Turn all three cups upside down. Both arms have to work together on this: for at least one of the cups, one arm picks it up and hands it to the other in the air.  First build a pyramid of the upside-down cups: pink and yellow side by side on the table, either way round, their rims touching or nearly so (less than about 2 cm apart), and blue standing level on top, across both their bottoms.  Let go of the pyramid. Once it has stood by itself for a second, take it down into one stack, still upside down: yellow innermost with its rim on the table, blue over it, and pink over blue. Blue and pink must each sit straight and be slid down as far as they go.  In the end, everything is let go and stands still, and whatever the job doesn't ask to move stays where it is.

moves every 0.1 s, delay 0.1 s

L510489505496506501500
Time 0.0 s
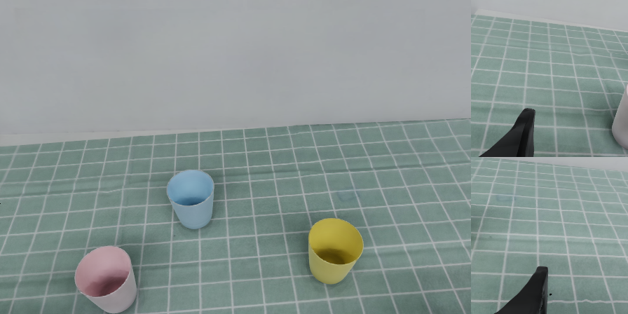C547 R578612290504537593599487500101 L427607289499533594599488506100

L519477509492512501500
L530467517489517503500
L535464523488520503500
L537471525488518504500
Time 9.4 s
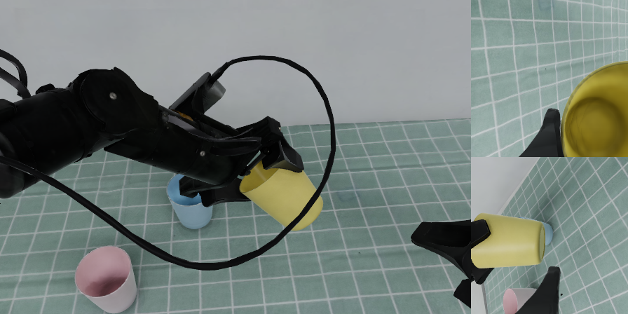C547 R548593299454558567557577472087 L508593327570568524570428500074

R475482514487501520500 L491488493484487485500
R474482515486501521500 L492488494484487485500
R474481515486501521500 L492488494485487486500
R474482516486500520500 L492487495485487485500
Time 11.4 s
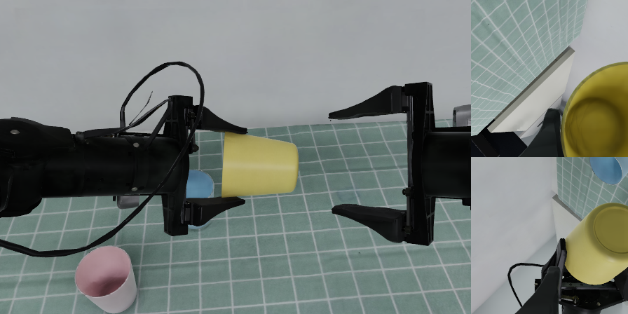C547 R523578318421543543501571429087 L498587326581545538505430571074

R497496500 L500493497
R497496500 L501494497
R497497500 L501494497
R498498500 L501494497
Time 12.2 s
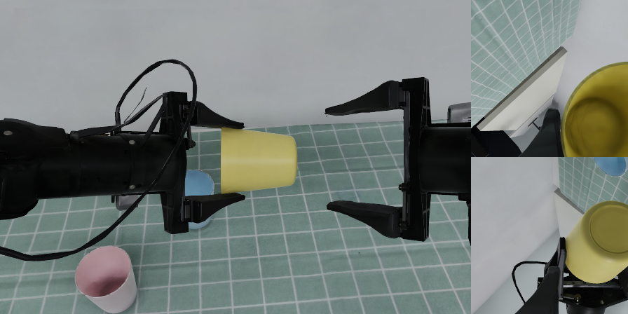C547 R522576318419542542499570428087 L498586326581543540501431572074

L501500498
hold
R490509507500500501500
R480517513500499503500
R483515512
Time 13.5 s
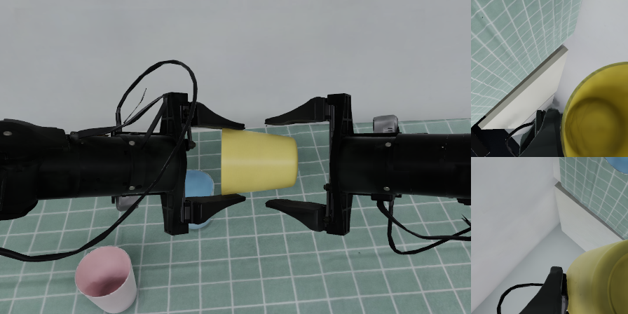C547 R507586326416538539498569428083 L498586326581543540502431572074

R500501503500501499489
R501501502500501500489
R501500502500501500489
R501501501500501500489
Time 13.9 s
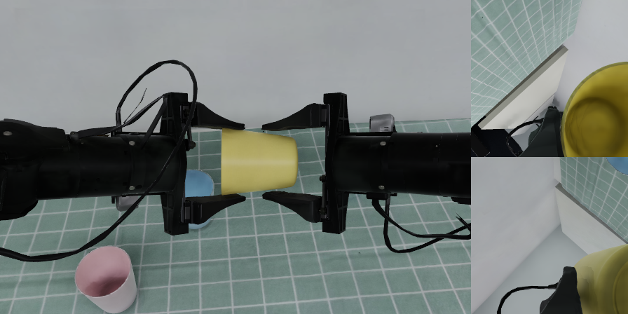C547 R506586326416538540497569428067 L498586326581543540502431572074

R501501501500501499489
R501501501500501499489
R501501501500501500494
R501501501500501500494
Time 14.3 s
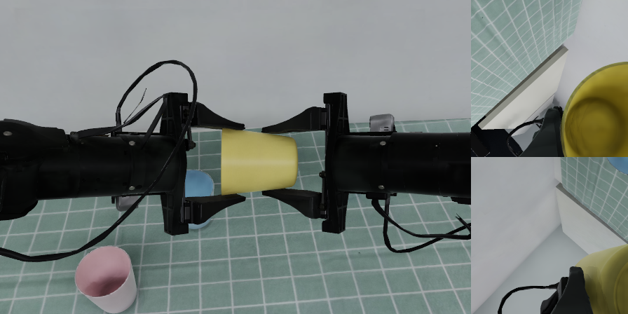C547 R506586326416538540497569428062 L498586326581543540502431572074

R501501501500501499494 L500500500500500500527
R501501501500501499505 L500500500500500500527
L500500500500500500517
R500500498
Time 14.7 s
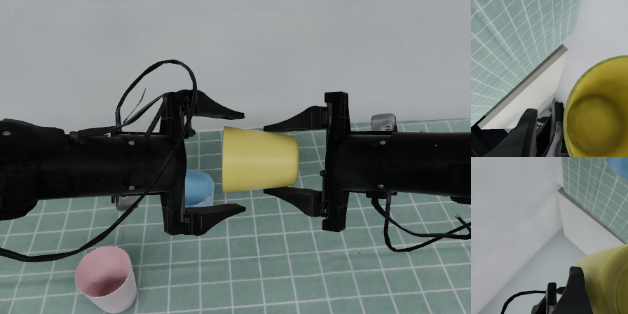C547 R507586327418538541496570428062 L498585326581543540501431572098

R499500497
R499500498
R499500498
R511497493501498499500 L487496494500501501500
R522494488502497498500 L474492488501501502500
R519495489502497498500 L477494489
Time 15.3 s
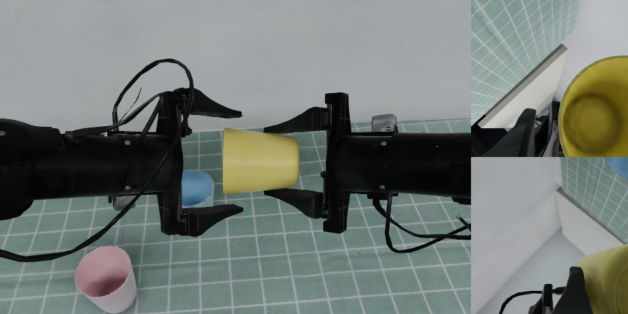C547 R508586326417539541498570428062 L496584325581542540502430571099

R518505492505494494500 L473500487503504508500
R517515495509491490500 L468506486505506513500
R515515496509492490500 L472507487505506512500
R509520499510491489500 L470512487506507514500
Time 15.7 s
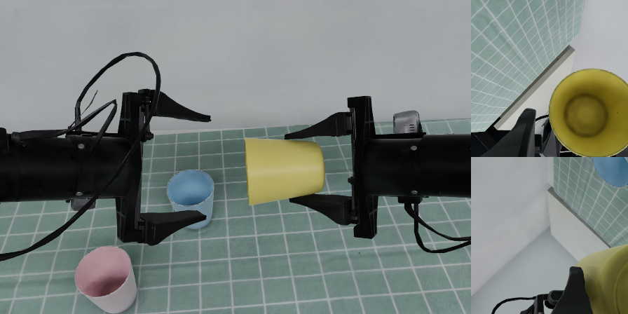C547 R514587324417542538507574433062 L487583321580546538510427568099

R504525502510489487500 L467517486507508515500
R502523503508491489500 L472515489506507513500
R501523504509490489500 L471518488507507514500
R500521506511489488500 L468521488508508516500
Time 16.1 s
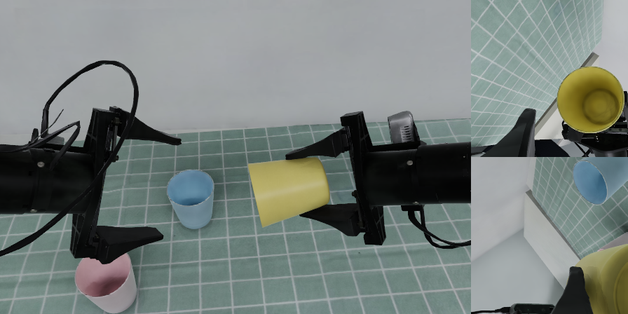C547 R515594324419548534522578442062 L477586317576555536525425562099

R500516505510491489500 L473519490507507514500
R500516506511491488500 L472521489507508515500
R500518507513490487500 L469522488508508516500
R500515507511492489500 L474519490507507513500
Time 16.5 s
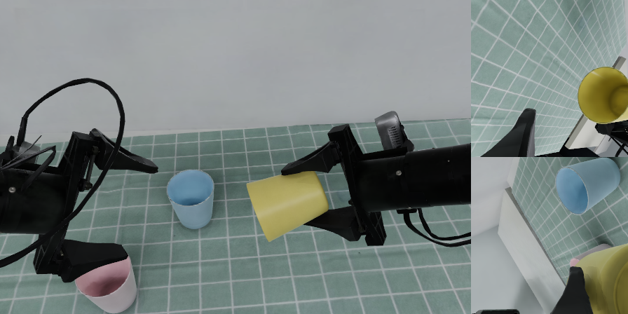C547 R516600325422555530537580452062 L468591313570563534541425553099

R500516507512491488500 L473519490507508515500
R500516507513489486500 L470520489508509517500
R500518507515487484500 L468522488510510519500
R501519507516486482500 L468522488510511520500
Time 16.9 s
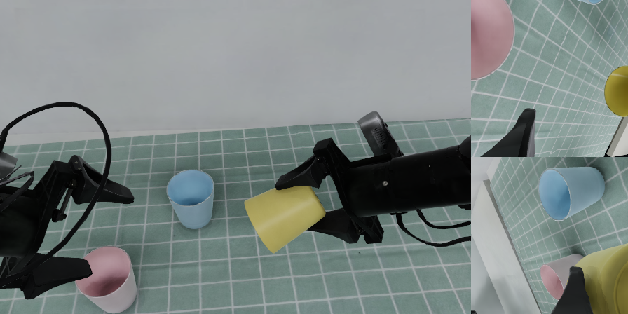C547 R515606326426561528553578467062 L459597309562570534557429542099

R501518506517486482500 L471520489511511521500
R501516507517486482500 L472518491511511521500
R502515507517487483500 L474517494511510521500
R502514507517487483500 L475516497512509521500
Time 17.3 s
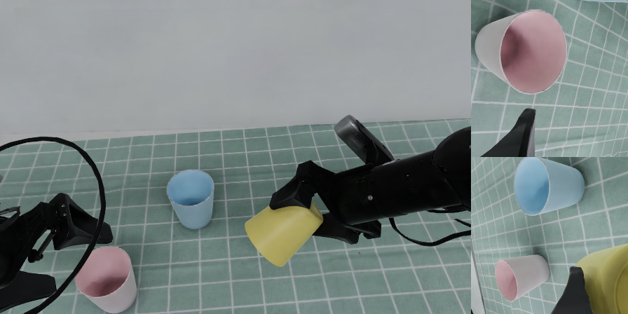C547 R515612326434570527570570489062 L451602304552578534575439525099

R502513507516487483500 L477515499512509521500
R502512506516486482500 L479514500512509522500
R502511506516486482500 L481513501512510522500
R502510507517486482500 L483512502512510521500
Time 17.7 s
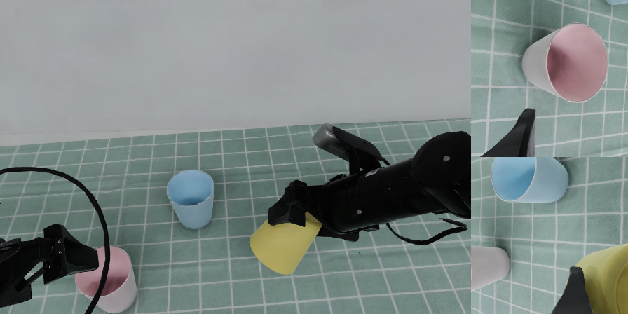C547 R515616326442576528581559508062 L446606303540583538587452512099

R502508507517486483500 L485511504513510521500
R502508508517487483500 L486510505513510521500
R502505507512491488500 L490506505510507515500
R502505506512491488500 L491505506509506515500
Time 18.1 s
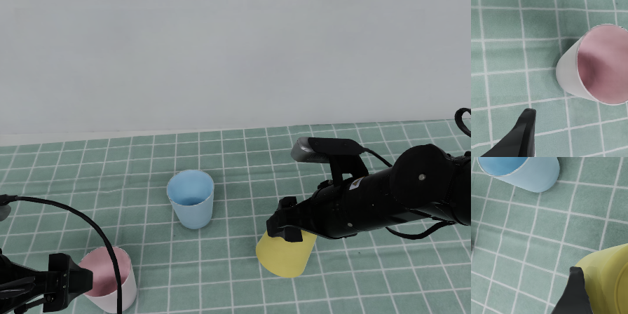C547 R516620326452581533587538533062 L441611302525586544596474495099

R502506505512491488500 L493505507510507516500
R501505505510493490500 L494504507509505513500
R502506504511492488500 L495503509509504512500
R502507504512490486500 L497503509509505511500
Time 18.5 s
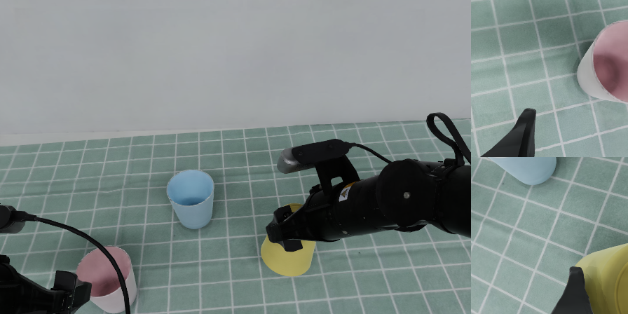C547 R516621327458583537586523545062 L440613302516586549598490484099

R502508504513489486500 L498501509507503508500
R502508504513489487500 L498499507505501504500
R501505503509493492500 L499498506504500501500
R500502503505497496500 L500498505503500501500
